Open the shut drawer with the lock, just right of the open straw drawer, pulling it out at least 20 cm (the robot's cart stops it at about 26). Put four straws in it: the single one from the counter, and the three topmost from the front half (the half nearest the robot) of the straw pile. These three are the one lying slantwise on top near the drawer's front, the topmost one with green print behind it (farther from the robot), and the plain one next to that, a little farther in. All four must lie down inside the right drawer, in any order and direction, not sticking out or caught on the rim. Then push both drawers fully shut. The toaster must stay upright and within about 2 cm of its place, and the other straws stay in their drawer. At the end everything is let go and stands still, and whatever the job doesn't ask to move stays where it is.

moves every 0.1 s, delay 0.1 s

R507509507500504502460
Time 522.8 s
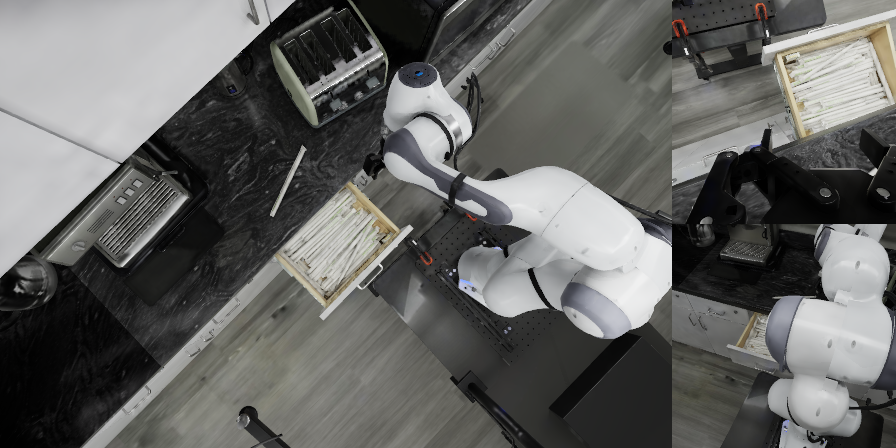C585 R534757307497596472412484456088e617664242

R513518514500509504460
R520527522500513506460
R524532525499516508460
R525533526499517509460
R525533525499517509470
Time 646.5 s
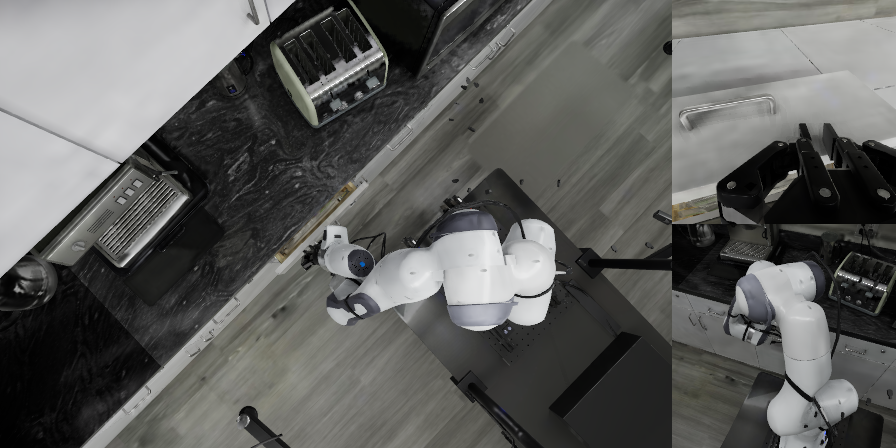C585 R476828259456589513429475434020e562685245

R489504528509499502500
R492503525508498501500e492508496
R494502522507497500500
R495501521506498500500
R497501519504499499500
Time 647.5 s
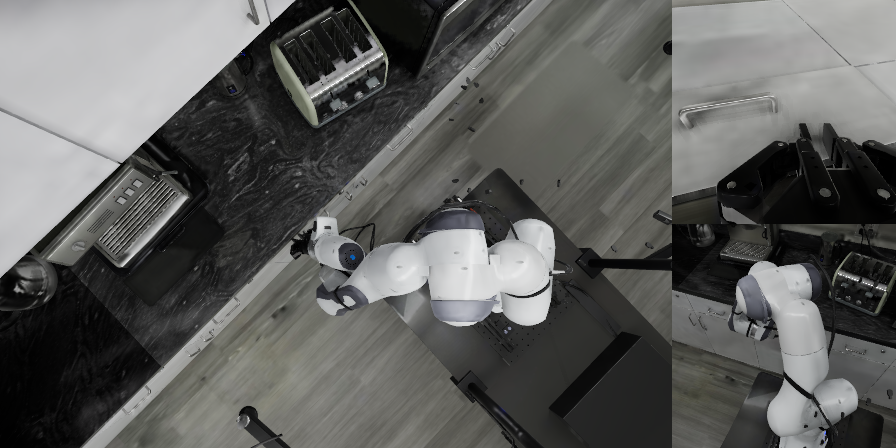C585 R468829268453586518430476433020e557690247

R502501514503499498500
R503501513503499498500
R504501512503498498500
R504501511503498499500
R504501511504499499500
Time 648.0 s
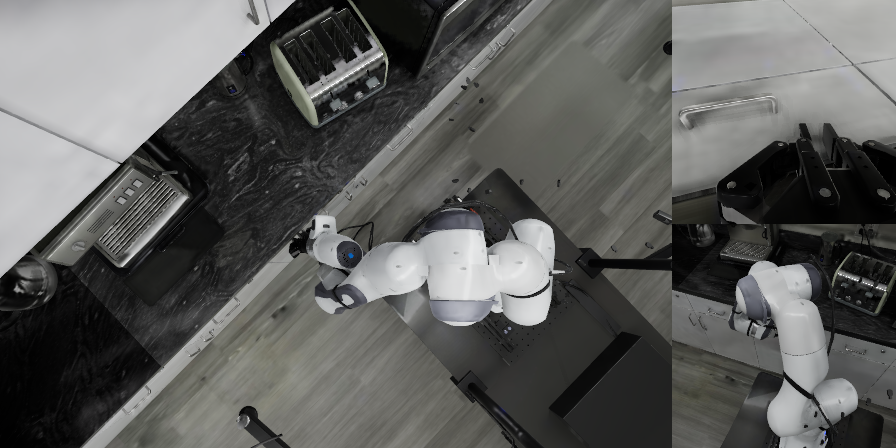C585 R467829269453587518430476433020e557690246

R505501511504499499500e500500495
R505501511503499499500
R504500511503499499500
R504500510
R502498509
R500497507
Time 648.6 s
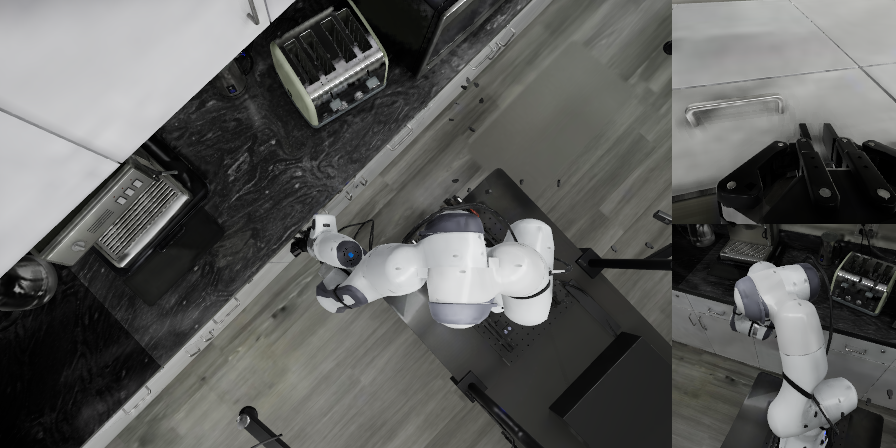C585 R469830270455587519431479431020e557690245

R499496506
R499496505
R499496505
R499496505
R499496505
R499496505
R499496505
R499496505
R499496505
R508492497500501500540
R517488488499500500540
R526484478498500499540
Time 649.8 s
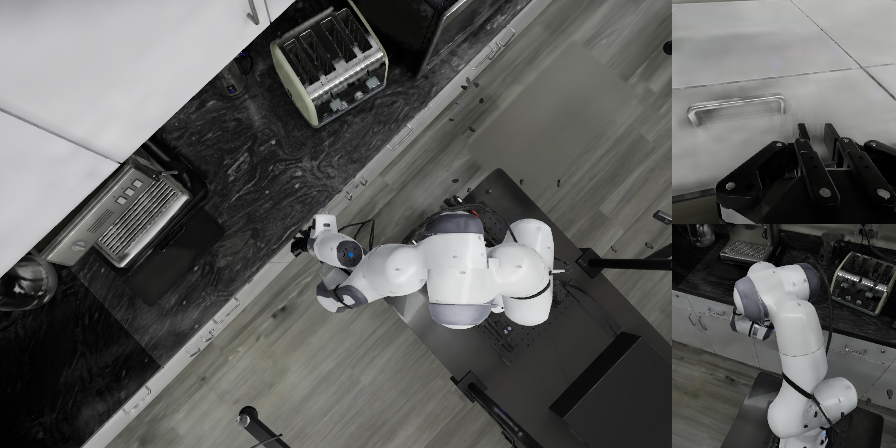C585 R469830270455587519431480431027e557690245

R532480470497500498540
R535479464497500498540
R535481461496500498538
R531485465496500498529
R529488470496500498520
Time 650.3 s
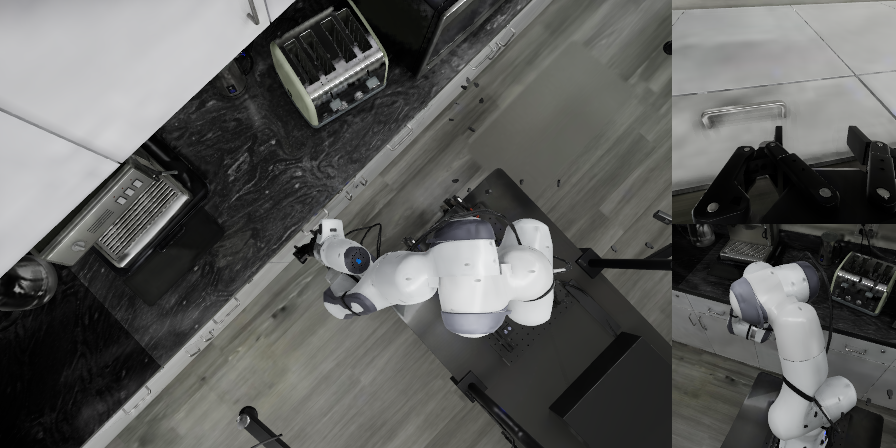C585 R474826266455587519431480430072e561686242

R527490474496500497511
R525491475496501497500
R523491475496500497500
R522492475496500498500
R522492476496499498500
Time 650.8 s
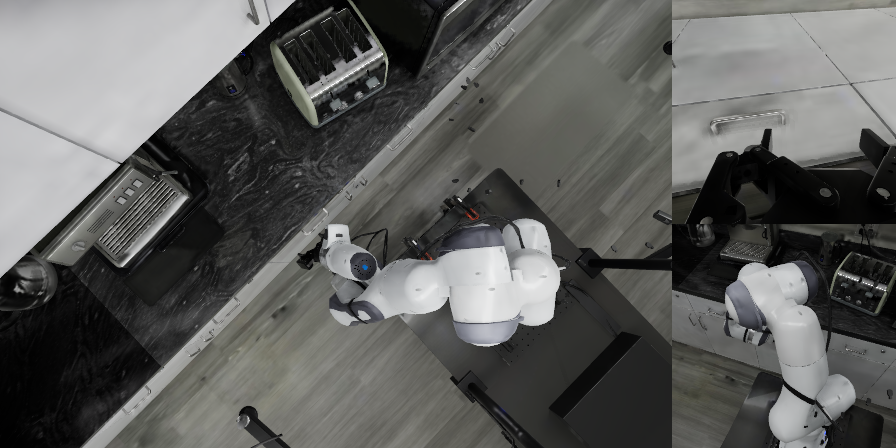C585 R478824262456588519430480431088e565683239

R523493477496499498500
R521493477496500498500
R519494477496500498500
R517495478496500498500
R516496481496499498500
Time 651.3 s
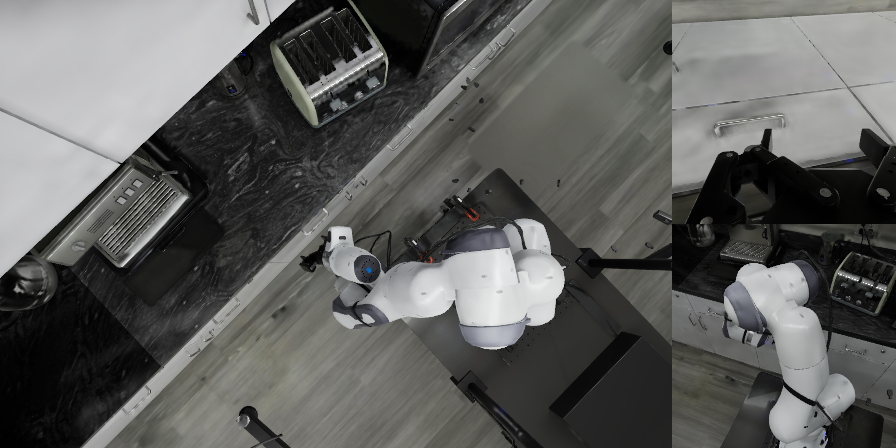C585 R481823260456588519430480431088e567681238

R515497483496499498500
R515497484496499498500
R512496485497500498500
R509496489
R504497494
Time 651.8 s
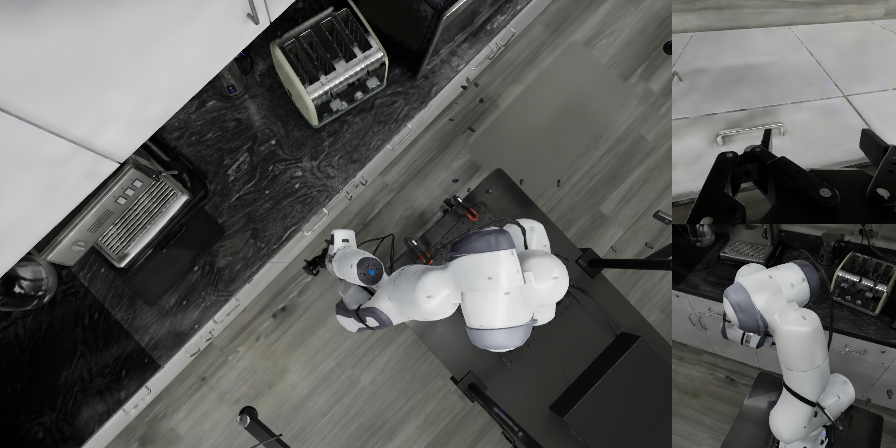C585 R484822257458589516430479432088e569680237

R501499499
R500501503
R499502504
R498502503
R498502502
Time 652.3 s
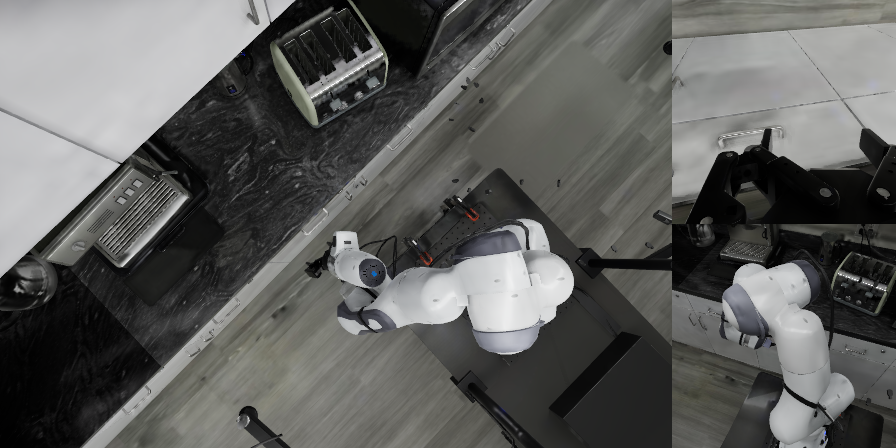C585 R485821255458590515430479432088e571679236

R497502500
R497502500
R497502500
R497502500
R497502501
R497502501
R497502501
R498502501
R499502500
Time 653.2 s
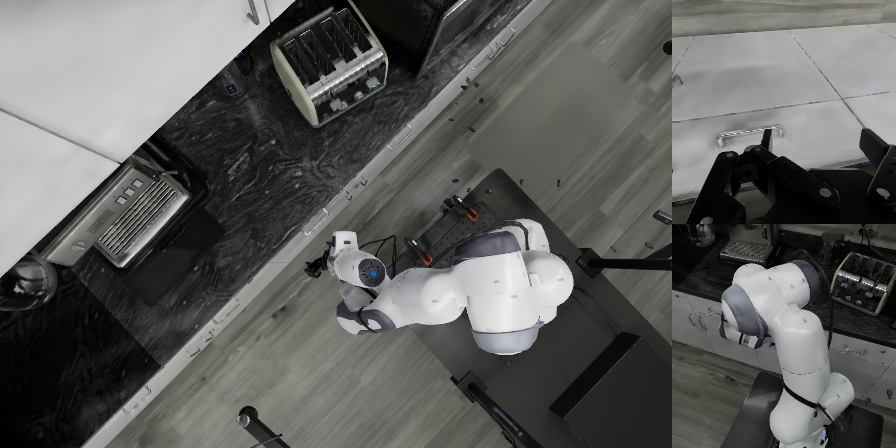C585 R485821256458590516430479431088e570679236

hold
hold
hold
hold
hold
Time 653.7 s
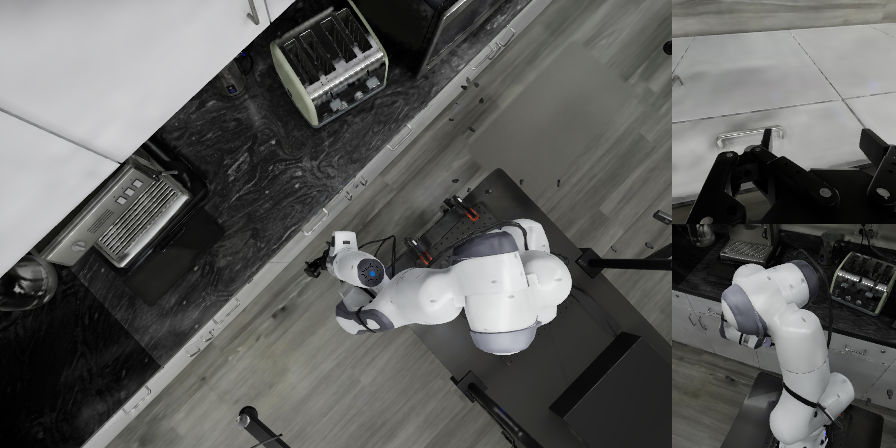C585 R484822256459590516430480431088e570679236

hold
hold
hold
hold
hold
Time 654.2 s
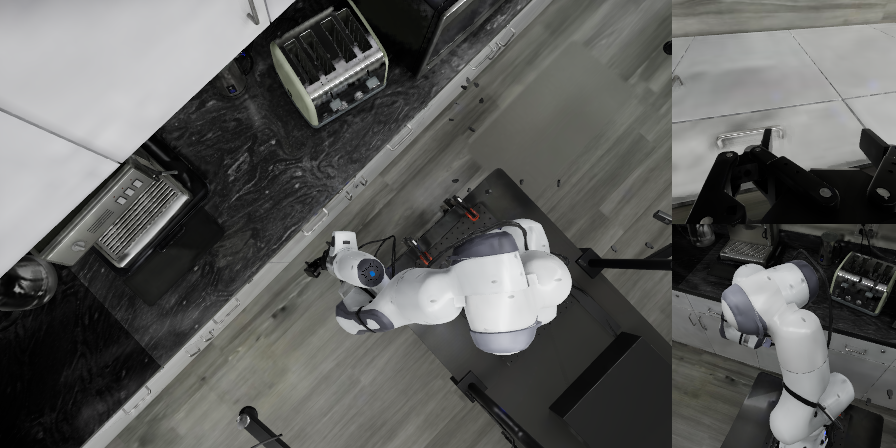C585 R484822256459590516430480431088e570679236

done
